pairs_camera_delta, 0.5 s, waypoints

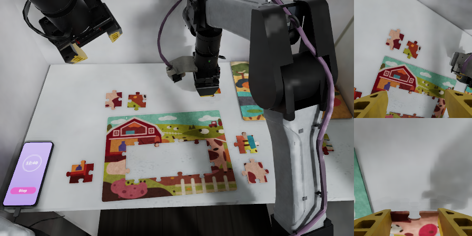R 74 -90 701, 1 56 83, -11 -83 55, 43. L -154 -139 476, 9 19 98, 84 -54 3, 56. Camera 571, 2 -56 -83

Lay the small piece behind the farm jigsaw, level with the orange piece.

R: position x=-3 y=+12 z=+18 rotation rx=-0.5 ry=-1.6 rz=-1.2 grip=-5 | L: position x=+0 y=+0 z=+0 rotation rx=-0.2 ry=-0.1 rz=-0.6 grip=+1
